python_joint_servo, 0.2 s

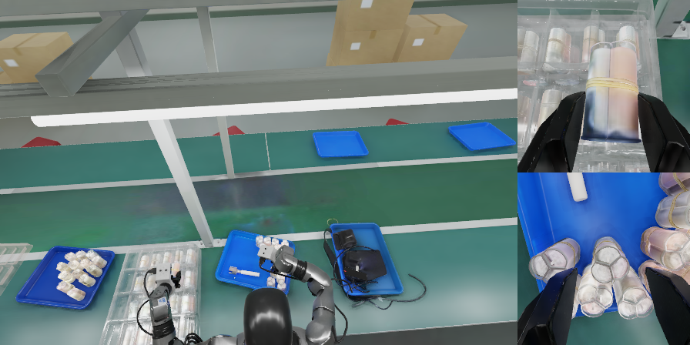R joints -75 -28 47 -2 5 92 62, 299 -43 104, 10 23 -97, 91 -42 -1, 48. L joints -6 65 39 -5 -42 69 -23, 282 368 144, 76 1 -65, 2 -100 1, 37. Camera -73 20 1116, 67 -2 -74, -6 -100 -3
right.servo_j([-1.307, -0.488, 0.812, -0.035, 0.081, 1.603, 1.077])
right.gripper.move(0.048)
left.servo_j([-0.104, 1.136, 0.688, -0.093, -0.732, 1.205, -0.396])
left.gripper.move(0.037)

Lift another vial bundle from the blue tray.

right.servo_j([-1.252, -0.457, 0.806, 0.000, 0.058, 1.552, 1.039])
right.gripper.move(0.040)
left.servo_j([-0.072, 1.088, 0.684, -0.118, -0.717, 1.171, -0.385])
left.gripper.move(0.020)
